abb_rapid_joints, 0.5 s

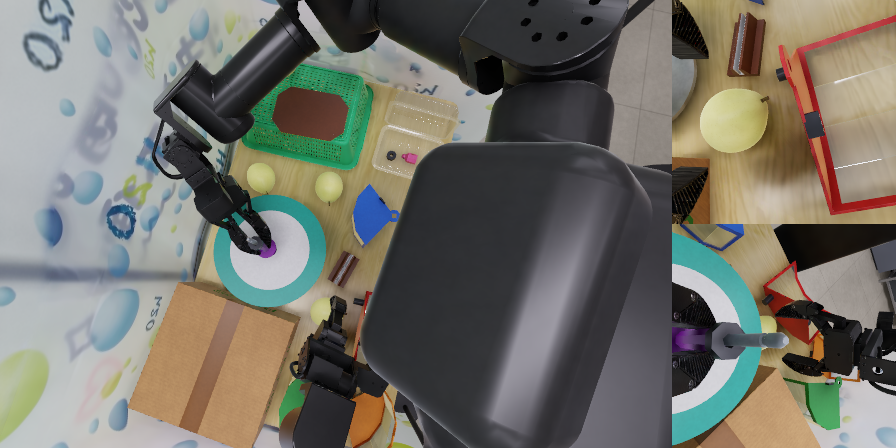R joints -65 -33 90 -78 -22 -15 76, 326 -12 241, -55 46 -69, 64 77 1, 18. L joints 9 53 -39 -128 -88 -44 -52, 159 113 109, 12 -28 -95, 25 94 -24, 92. Camera 156 19 973, 4 -15 -99, -97 -25 0
T_ROB_R: MoveAbsJ [-65.2,-32.7,89.5,-78.1,-22.4,-15.3,76.4], vmax, fine, tool0;
T_ROB_R: g_MoveTo 18.1;
T_ROB_L: MoveAbsJ [8.9,52.7,-39.1,-128.4,-88.0,-44.2,-51.7], vmax, fine, tool0;
T_ROB_L: g_MoveTo 92.2;

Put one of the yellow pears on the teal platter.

T_ROB_R: MoveAbsJ [-65.1,-32.7,89.5,-78.0,-22.4,-15.4,76.4], vmax, fine, tool0;
T_ROB_R: g_MoveTo 0.0;
T_ROB_L: MoveAbsJ [5.0,43.9,-47.8,-126.8,-95.0,-50.1,-68.3], vmax, fine, tool0;
T_ROB_L: g_MoveTo 92.8;
